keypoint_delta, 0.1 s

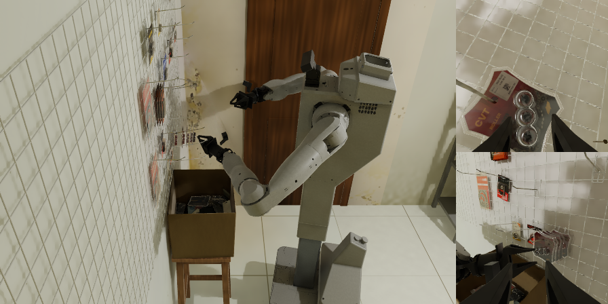R 30 1010 1917, -73 -9 -68, -68 0 73, 31. L -139 1134 1772, -72 -15 68, 13 93 34, 35. Base. Camera 2355, 0 56 83, 100 0 0

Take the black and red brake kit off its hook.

R500500500497500503503500497 L508496496502501502502493498
